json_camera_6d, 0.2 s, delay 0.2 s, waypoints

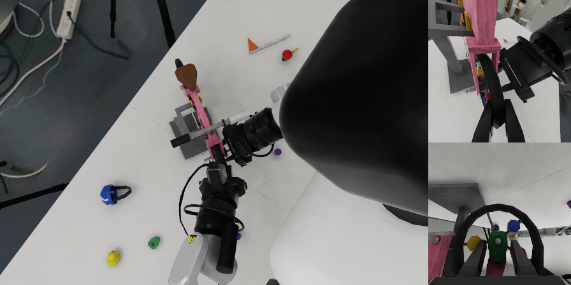R 35 25 804, -66 42 62, 40 90 -18, 39. L 32 78 755, 16 -77 61, 94 -7 -33, 16. Camera 928, 0 -16 -99
{"right": {"position": [0.035, 0.025, 0.804], "rotation": [0.631, -0.132, 0.765, 0.403, 0.898, -0.178], "gripper": 0.039}, "left": {"position": [0.032, 0.078, 0.755], "rotation": [-0.297, -0.631, -0.717, 0.941, -0.065, -0.332], "gripper": 0.016}}

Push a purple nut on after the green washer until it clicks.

{"right": {"position": [0.042, 0.021, 0.802], "rotation": [0.634, -0.131, 0.762, 0.401, 0.898, -0.179], "gripper": 0.039}, "left": {"position": [0.032, 0.078, 0.755], "rotation": [-0.288, -0.632, -0.719, 0.944, -0.061, -0.324], "gripper": 0.000}}
